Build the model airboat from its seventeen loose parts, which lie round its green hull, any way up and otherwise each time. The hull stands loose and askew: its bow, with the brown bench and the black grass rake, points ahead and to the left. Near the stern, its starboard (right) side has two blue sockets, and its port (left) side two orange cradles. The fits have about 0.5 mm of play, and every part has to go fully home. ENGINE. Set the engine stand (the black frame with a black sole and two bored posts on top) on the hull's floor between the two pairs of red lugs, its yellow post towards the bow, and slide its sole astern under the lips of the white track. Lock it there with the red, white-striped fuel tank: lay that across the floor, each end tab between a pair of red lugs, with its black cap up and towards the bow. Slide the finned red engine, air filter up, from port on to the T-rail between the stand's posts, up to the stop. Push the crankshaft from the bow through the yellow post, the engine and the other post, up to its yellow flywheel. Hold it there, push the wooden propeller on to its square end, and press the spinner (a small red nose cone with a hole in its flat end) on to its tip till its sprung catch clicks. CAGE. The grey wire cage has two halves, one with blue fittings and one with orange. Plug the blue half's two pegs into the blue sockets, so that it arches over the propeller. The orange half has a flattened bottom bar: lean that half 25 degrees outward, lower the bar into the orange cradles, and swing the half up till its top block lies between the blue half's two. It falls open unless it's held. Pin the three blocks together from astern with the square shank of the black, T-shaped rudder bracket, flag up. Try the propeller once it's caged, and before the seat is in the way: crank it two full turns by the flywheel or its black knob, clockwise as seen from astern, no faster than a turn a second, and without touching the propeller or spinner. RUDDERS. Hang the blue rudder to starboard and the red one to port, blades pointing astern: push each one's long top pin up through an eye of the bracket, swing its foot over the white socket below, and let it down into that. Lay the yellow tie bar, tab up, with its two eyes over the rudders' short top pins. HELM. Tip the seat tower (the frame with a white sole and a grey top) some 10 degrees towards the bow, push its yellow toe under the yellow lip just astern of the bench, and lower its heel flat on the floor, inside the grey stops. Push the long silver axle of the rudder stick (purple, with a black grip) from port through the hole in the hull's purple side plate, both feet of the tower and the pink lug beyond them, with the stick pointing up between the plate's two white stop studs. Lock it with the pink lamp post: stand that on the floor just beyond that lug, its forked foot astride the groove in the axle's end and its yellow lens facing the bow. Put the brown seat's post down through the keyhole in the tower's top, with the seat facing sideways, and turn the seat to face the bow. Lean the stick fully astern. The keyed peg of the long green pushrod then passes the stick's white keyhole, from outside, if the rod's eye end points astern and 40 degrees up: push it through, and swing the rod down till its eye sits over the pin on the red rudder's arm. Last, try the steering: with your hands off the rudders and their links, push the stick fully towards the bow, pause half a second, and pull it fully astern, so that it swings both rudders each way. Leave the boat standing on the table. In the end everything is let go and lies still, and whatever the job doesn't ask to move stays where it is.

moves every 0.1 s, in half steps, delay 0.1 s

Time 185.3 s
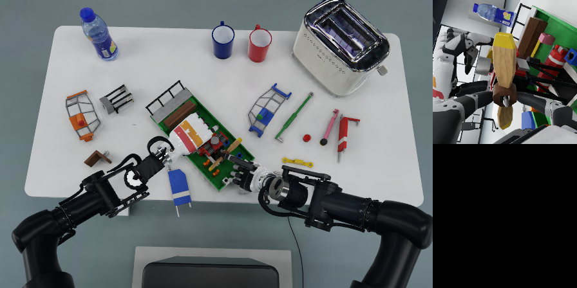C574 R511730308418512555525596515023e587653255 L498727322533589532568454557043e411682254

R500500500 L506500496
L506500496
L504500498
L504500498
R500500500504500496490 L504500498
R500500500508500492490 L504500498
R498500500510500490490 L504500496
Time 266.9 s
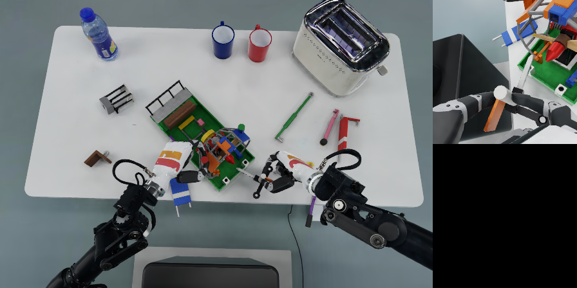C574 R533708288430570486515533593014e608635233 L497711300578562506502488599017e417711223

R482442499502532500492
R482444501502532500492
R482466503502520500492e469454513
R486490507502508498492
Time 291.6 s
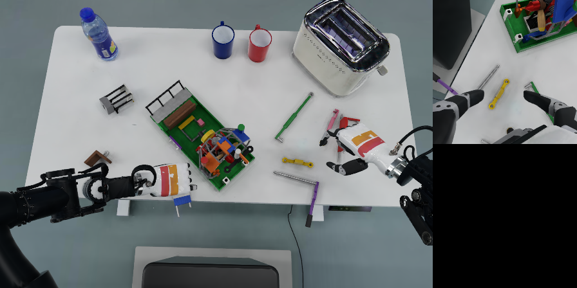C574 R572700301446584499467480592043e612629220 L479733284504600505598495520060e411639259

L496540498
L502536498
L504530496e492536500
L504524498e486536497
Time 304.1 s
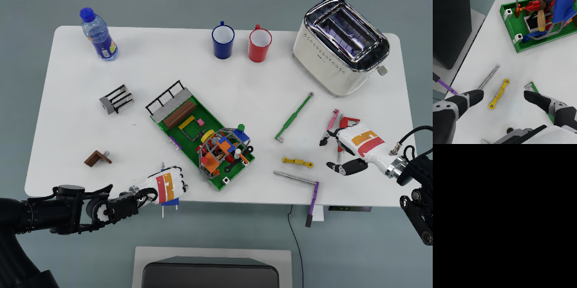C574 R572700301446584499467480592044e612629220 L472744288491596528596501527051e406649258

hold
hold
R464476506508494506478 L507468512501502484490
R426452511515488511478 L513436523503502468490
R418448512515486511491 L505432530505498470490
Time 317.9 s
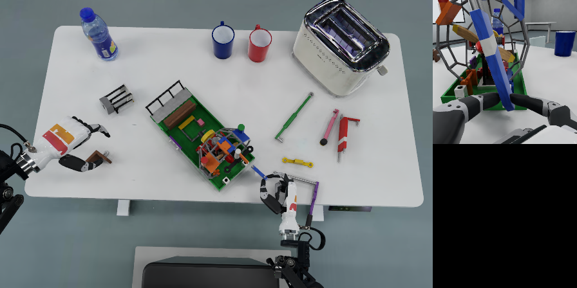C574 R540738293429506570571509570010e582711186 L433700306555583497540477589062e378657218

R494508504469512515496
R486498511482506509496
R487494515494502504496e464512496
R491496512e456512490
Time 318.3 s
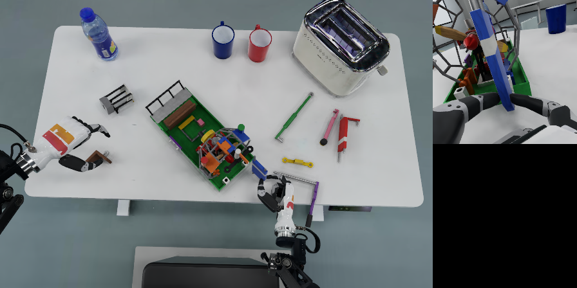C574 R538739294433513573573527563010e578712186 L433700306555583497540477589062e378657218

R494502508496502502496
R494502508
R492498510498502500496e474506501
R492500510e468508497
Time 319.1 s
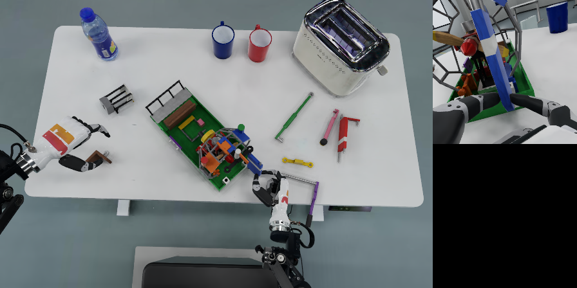C574 R535740297434514574574529561010e570715186 L433700306555583497540477589062e378657218

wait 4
R500496500500498498496
R500490500502496498496
R498484502
R498484502
R498484502
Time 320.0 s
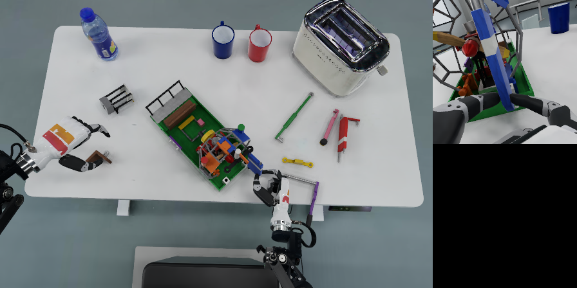C574 R536739297433514573573529562009e571715186 L433700306555583497540477589062e378657218

R498482502e488502495
R498484502e486502495
R500486500
R500484502
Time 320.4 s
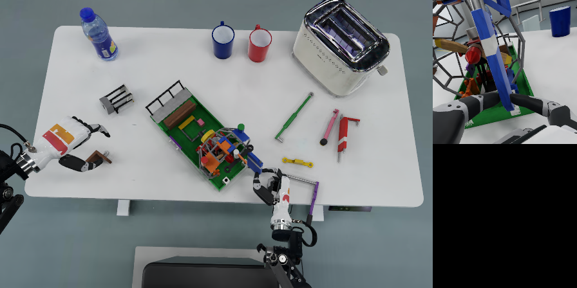C574 R535736297433514573573528562009e570715185 L433700306555583497540477589062e378657218

R498484502
R498482502
R498482502
R498482502
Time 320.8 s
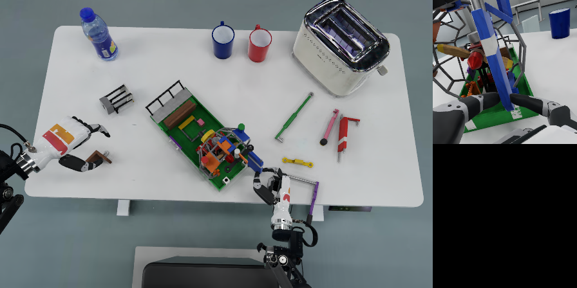C574 R535733297433514573573529562009e570715186 L433700306555583497540477589062e378657218

R496490506506498504496
R492498510512498509496
R492504508510500510496e482502497
R494510506506502508496
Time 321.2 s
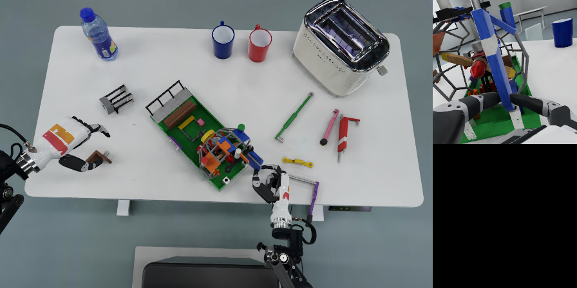C574 R534732299432507573571528564009e569715186 L433700306555583497540477589062e378657218

R494512506506500508496
R496514502504500506496
R500512500
R500512500e510500506
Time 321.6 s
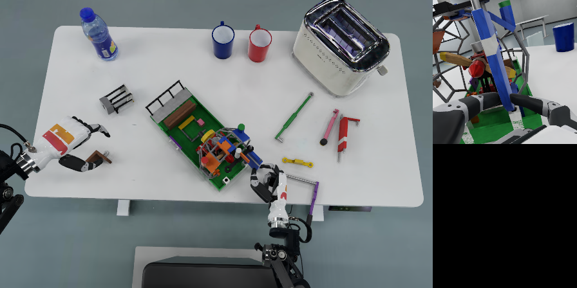C574 R533734300432502573571528565009e567715186 L433700306555583497540477589062e378657218

R500512500e512500507
R500512500
R500500500
R500500500
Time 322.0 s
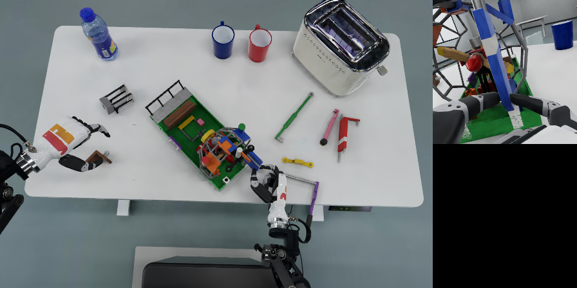C574 R533736300432502573571529565009e568715186 L433700306555583497540477589062e378657218

hold
hold
hold
hold
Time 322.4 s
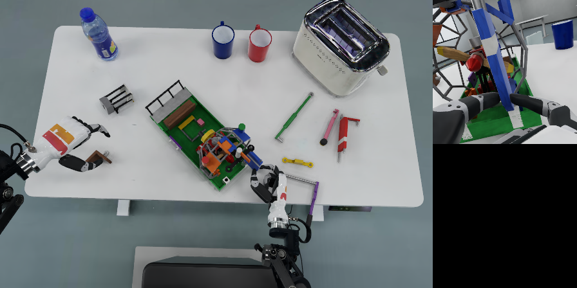C574 R533736300432502573571528565009e568715186 L433700306555583497540477589062e378657218

R500502500502498498496
R498504500
R500504500502498498496
R500504500
R500504498
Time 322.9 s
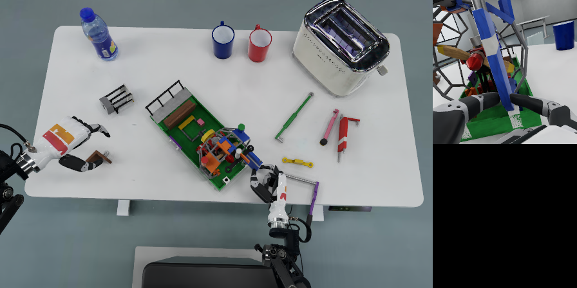C574 R533736300431501573570527566009e568715186 L433700306555583497540477589062e378657218

hold
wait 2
R500502500500500500524
R500502500500500500524
R500502500500500500514
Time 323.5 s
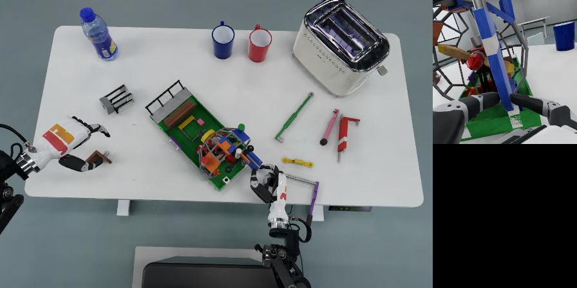C574 R533737300431502572570527566020e568715186 L433700306555583497540477589062e378657218

R500500500500500500505
hold
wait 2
R510498490
R521498477
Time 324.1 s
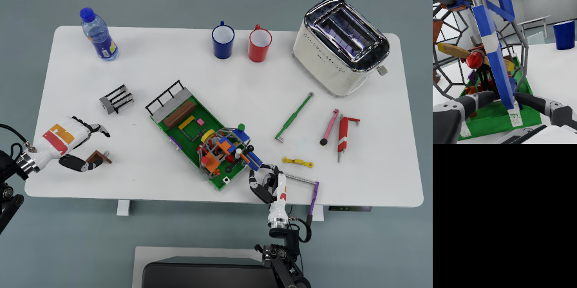C574 R533737299431502572570527566022e569715185 L433700306555583497540477589062e378657218

R531498473502498496500
R535498474502498492500
R538494490503492482500
R536490504507484472500
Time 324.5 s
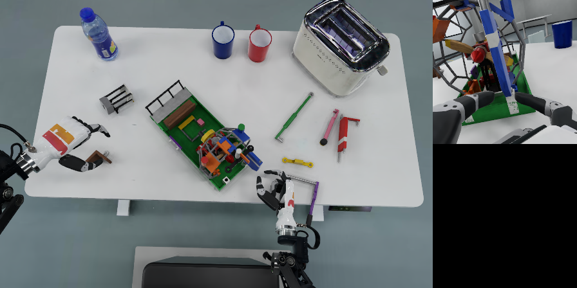C574 R539737295430504571570524568022e573713182 L433700306555583497540477589062e378657218

R537486514509482466500
R537484518508482464500
R537486518509482466500
R537488518509482466500
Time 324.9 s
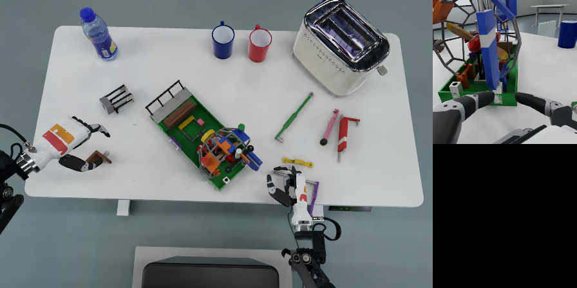C574 R546734297423519561563502578022e585709185 L433700306555583497540477589062e378657218

R535492516509482466500
R537492518509482466500
R537494518508484464500
R537494518508484464500
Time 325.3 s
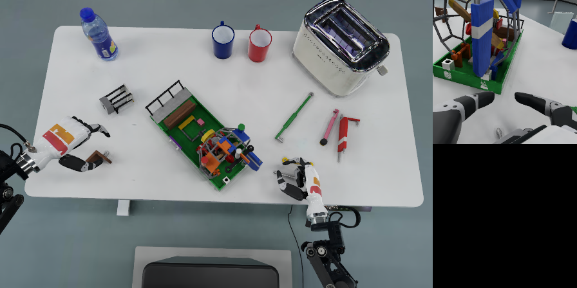C574 R553733300423535553551484585022e595704190 L433700306555583497540477589062e378657218

R535494518509482466500
R537496518509482466500
R537498518509482466500
R535498516507482466500
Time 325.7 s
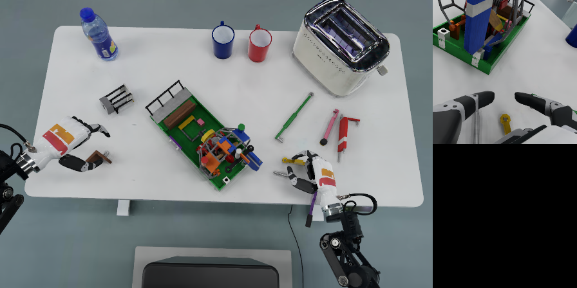C574 R559733303426549546536471589022e601700194 L433700306555583497540477589062e378657218

R535498516507482466500
R535498518509482466500
R535500518509482466500
R535500516507482466500
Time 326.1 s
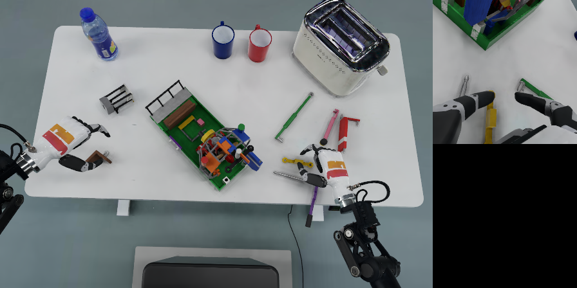C574 R566733306435565539513459590022e607694200 L433700306555583497540477589062e378657218

R535500516507484466500
R535498518509484466500
R535498518509482466500
R537498518507482466500
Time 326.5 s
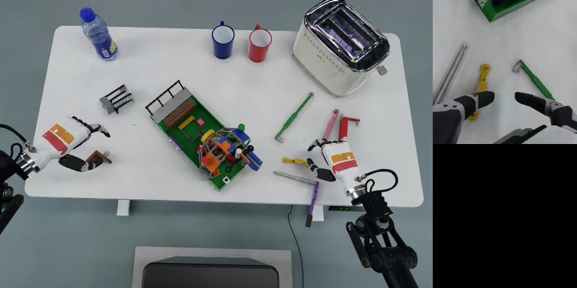C574 R572733309446576536494454589022e610689204 L433700306555583497540477589062e378657218

R535498518507482466500
R535498518509482466500
R535498518509482468500
R535498518509484468500
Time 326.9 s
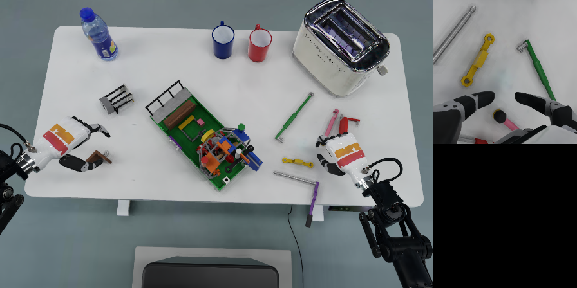C574 R579734312463587534468454583022e612685210 L433700306555583497540477589062e378657218

R535498518509484466500
R535500516507482466500
R535500518507482466500
R535500518509482468500
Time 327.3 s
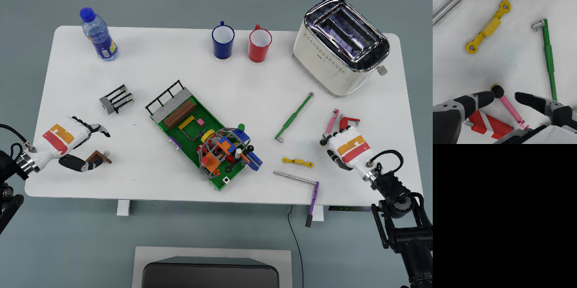C574 R586734315481592534448461576022e612681215 L433700306555583497540477589063e378657218

R533502519509482468500
R535504518509484466500
R533504519509482466500
R531506517507482468500e499470534
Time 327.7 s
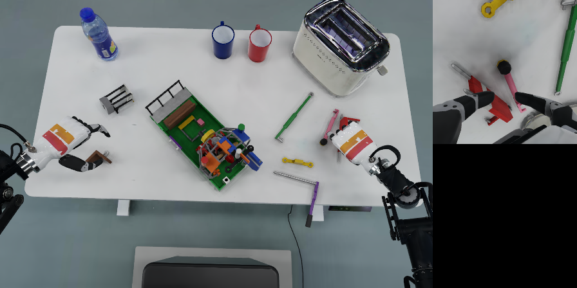C574 R593736318499592539430472566022e612678220 L433700306555583497540477589063e378657218

R529508517507484472500e499468534
R531504517507488474500
R525504513505490478500
R510502508503494488500
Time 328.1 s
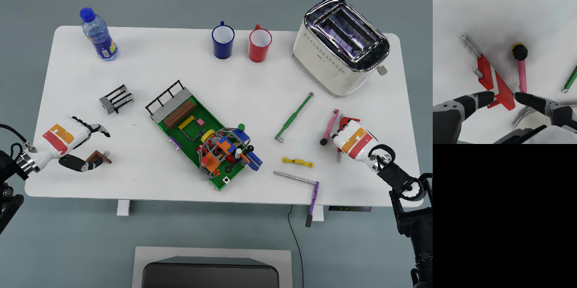C574 R598738321512590543420483558022e611675224 L433700306555583497540477589063e378657218

R508502508502494490500
R510502508501494488500e499478518
R510502508503494488500e499474520
R516502507503492486500
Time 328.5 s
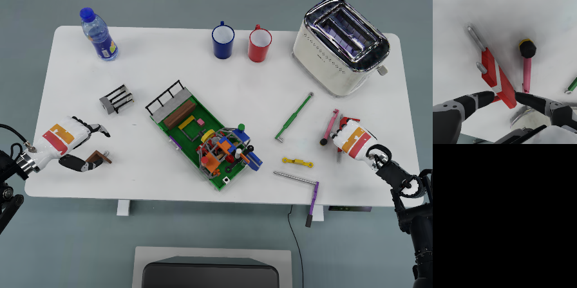C574 R600739322517588544417489554022e611673227 L433700306555583497540477589063e378657218

R516502509503492486500
R508502506502496490500
hold
Re500488508
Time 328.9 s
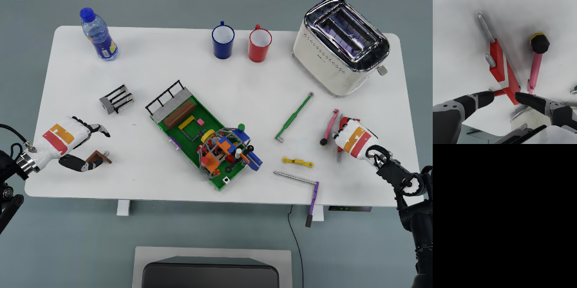C574 R602740323521586546415493552022e610671229 L433700306555583497540477589063e378657218

Re500488508
R500496502
hold
hold
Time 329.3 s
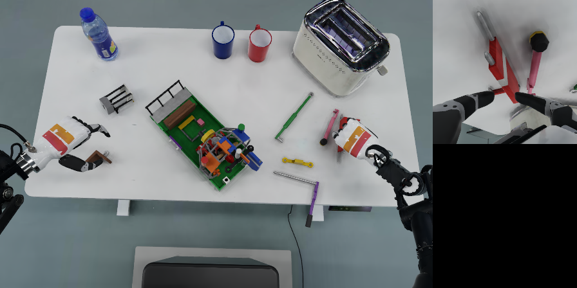C574 R602739323521586546414493551022e610670229 L433700306555583497540477589063e378657218

hold
hold
hold
hold
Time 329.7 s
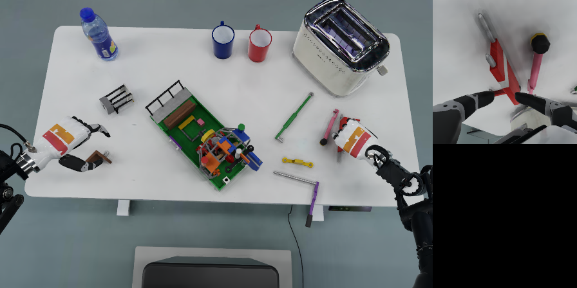C574 R602739323521586546414494551022e610670230 L433700306555583497540477589063e378657218

hold
hold
R504512506502500502500
R509524512
R508530510
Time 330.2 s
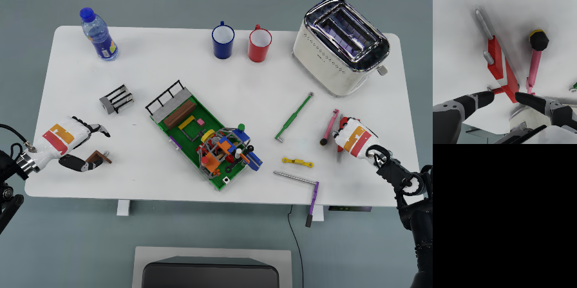C574 R603741324520586547414492551022e609672231 L433700306555583497540477589063e378657218

R504526510
R504524510e473512529
R502522510e471516527
R502514506
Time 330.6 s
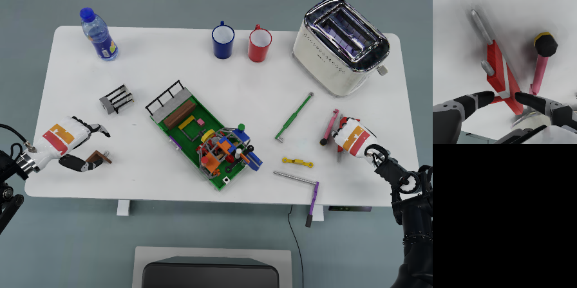C574 R604746326520586547414492551022e605675235 L433700306555583497540477589063e378657218

R500504504
R502504498500498500475
R500502498500498500475
R500504498498500500495
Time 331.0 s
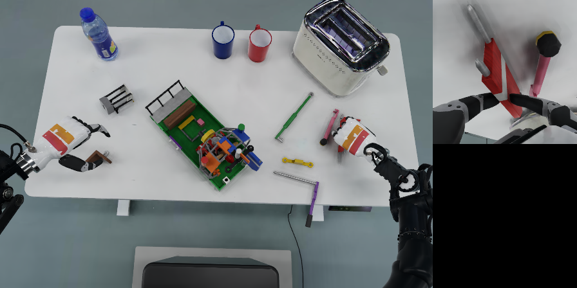C574 R604746327520586548414492551009e603677236 L433700306555583497540477589063e378657218

R500504498
hold
hold
R500490498
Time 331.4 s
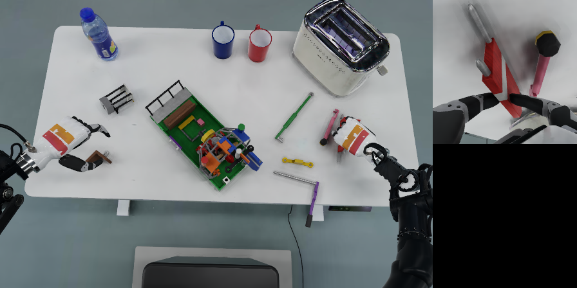C574 R604746327520586547414492551009e604676236 L433700306555583497540477589063e378657218

R500476498
R502458500
R502444504e528448491
R502458506e516460497
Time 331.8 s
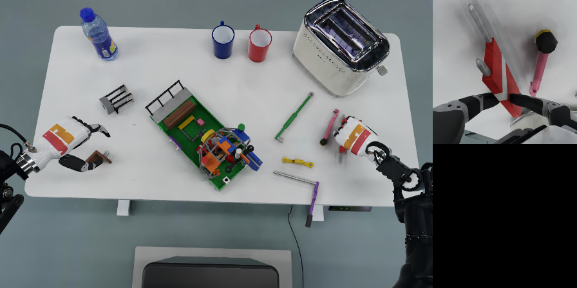C574 R603740326520587546414493551009e606673234 L433700306555583497540477589063e378657218

R502482504
R500494504
R498494504
R500494504
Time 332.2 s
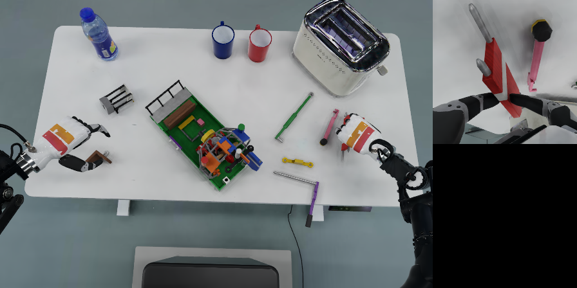C574 R604738326520586546414493551009e609668233 L433700306555583497540477589063e378657218

R500494504
R500496502
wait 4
R497500482500516500497
R496500462500530500497
R493506442498532498497
R493508442498532498497
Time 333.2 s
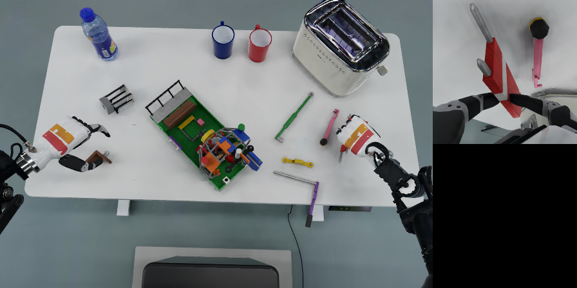C574 R604737321529585543424493565009e613664227 L433700306555583497540477589063e378657218

R491508442498532500497
R493508442496532500497e513472477
R494506464496518500497e506478494
R495504474498514498497
